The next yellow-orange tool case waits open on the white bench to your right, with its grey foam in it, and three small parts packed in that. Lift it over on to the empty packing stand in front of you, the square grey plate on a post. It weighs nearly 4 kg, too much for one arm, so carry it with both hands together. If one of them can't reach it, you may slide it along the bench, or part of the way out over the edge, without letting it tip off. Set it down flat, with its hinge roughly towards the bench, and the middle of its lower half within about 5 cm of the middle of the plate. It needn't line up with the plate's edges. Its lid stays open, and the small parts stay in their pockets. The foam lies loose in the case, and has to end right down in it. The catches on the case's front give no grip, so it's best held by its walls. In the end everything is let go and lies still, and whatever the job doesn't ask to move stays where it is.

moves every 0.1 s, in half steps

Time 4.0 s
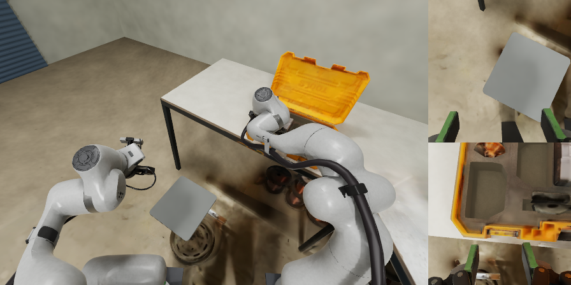C548 R571680453523585547589501454052e588611308 L428672363503588547600499494091e436626213

R445518577501514496500
R449518570501514496500
R456516561501512496500
R468510552501510496500
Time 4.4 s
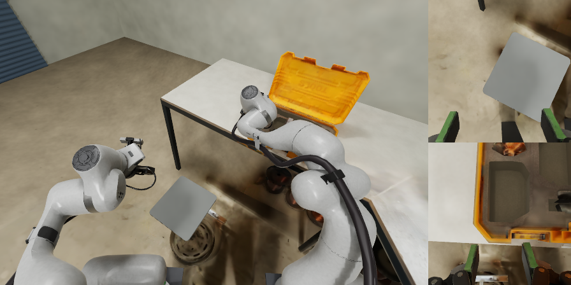C548 R561684461526585546587501450052e585618318 L428672363503588547600499494091e436626213

R477506542502510495500
R487500534502508495500
R491498527502508495500
R492496520501508496500
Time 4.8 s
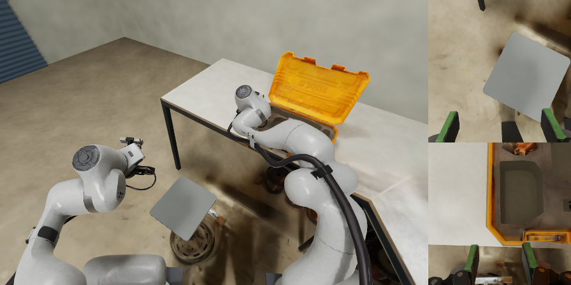C548 R557686464527585546586501448052e583623323 L428672363503588547600499494091e436626213

R493496517501508496500
R493498515502506495500
R493498515502506495500
R494500513502506495500
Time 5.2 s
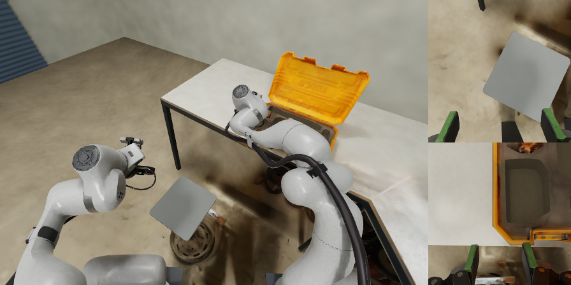C548 R555687466527585546585501447052e581625325 L428672363503588547600499494091e436626213

R500496511501506496500
R505494509501506496500
R509492507501506496500
R509490507502504495500
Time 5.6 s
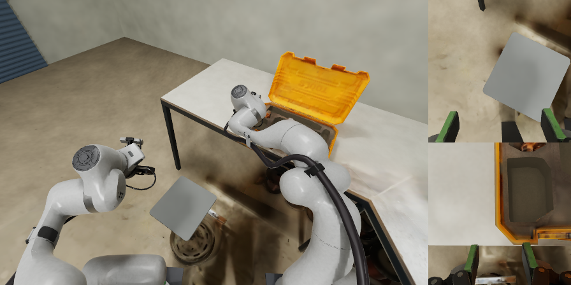C548 R554687466527585545585501447052e581626325 L428672363503588547600499494091e436626213

R508492505502504495500
R508492505502504495500
R508494504
R505496502
